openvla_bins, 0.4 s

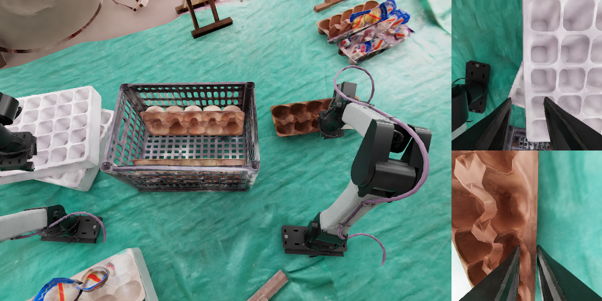R 381 -83 838, 17 12 98, 14 98 -15, 24. L -589 32 657, -24 42 88, -19 -91 38, 47. Camera 788, -2 -38 -92

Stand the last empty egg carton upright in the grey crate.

128 128 128 128 128 128 39 128 128 128 128 128 128 130
